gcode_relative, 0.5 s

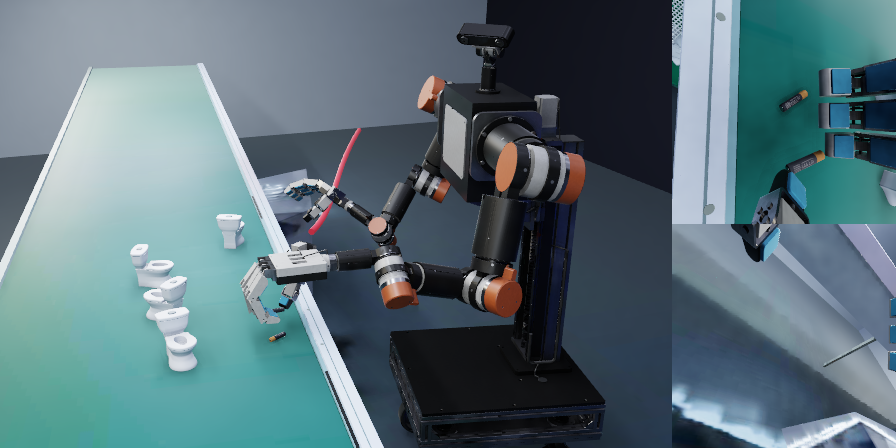R 560 -495 -80, 69 15 -71, -16 99 4, 141, tips -102 -34 149, -164 -200 127, -135 -219 125, -105 -237 123. L 709 525 45, 9 3 -100, 77 63 9, 29, tips -99 65 136, -98 114 135, -65 118 126, -38 130 119. Base. Head 46 40. Camera 757 2142 840, -11 -93 -34, -99 12 0

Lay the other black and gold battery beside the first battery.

T2 G91 G1 X-5.3 Y100.4 Z-6.8 A-0.1 B-0.3 C10.5 S28.7
